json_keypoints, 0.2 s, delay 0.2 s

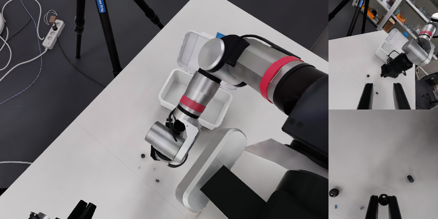R 212 -77 41, 0 1 -100, -82 -58 -1, 14. L 276 184 272, 26 -92 -30, -69 -40 61, 28. Camera 151 19 940, 19 -24 -95, -78 -62 0
{"right": {"points": [211.2, -78.0, 161.0, 225.5, -67.5, 41.1, 197.6, -87.2, 40.9]}, "left": {"points": [245.1, 293.9, 308.4, 259.8, 174.3, 286.9, 292.9, 193.3, 257.6]}}

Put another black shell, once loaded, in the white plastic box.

{"right": {"points": [210.2, -74.8, 164.0, 215.2, -67.1, 43.9, 197.7, -76.7, 44.2]}, "left": {"points": [245.3, 294.0, 308.3, 259.9, 174.4, 286.9, 292.9, 193.2, 257.7]}}
